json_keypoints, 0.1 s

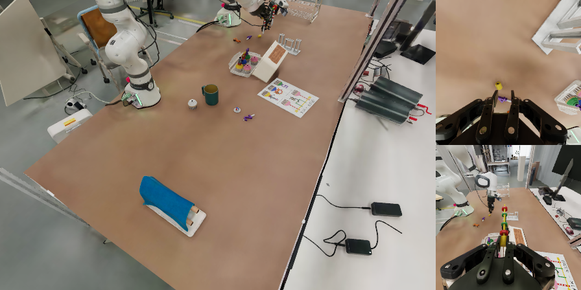R 473 -64 366, 7 77 -63, 100 -9 0, 17. L 314 405 70, -26 -28 -92, 46 -88 14, 35. Camera 861 -1148 858, -32 50 -81, 86 50 -3
{"right": {"points": [464.6, -156.3, 441.8, 454.4, -62.3, 365.7, 490.8, -65.5, 365.6]}, "left": {"points": [344.3, 438.9, 180.8, 326.2, 380.9, 73.7, 301.1, 428.8, 65.9]}}

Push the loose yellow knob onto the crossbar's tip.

{"right": {"points": [464.9, -156.6, 441.7, 462.9, -63.2, 365.7, 482.9, -65.0, 365.7]}, "left": {"points": [331.2, 439.0, 181.5, 318.4, 389.4, 69.8, 289.2, 434.6, 66.0]}}
